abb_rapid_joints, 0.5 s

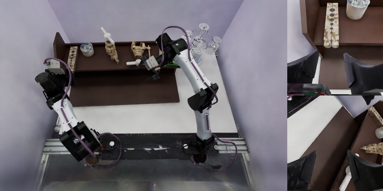R joints 32 125 140 -88 -62 -103, 311 52 296, -36 82 -44, 68 56 47, 74. L joints 40 64 45 3 34 9, 328 466 246, 97 8 -24, 8 -100 0, 58. Camera -167 39 971, 46 0 -89, 3 -100 2
T_ROB_R: MoveAbsJ [32.4,124.5,140.2,-88.4,-62.3,-103.2], vmax, fine, tool0;
T_ROB_R: g_MoveTo 74.1;
T_ROB_L: MoveAbsJ [39.8,64.0,44.6,3.1,34.2,8.7], vmax, fine, tool0;
T_ROB_L: g_MoveTo 58.1;

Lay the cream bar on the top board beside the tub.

Stop;
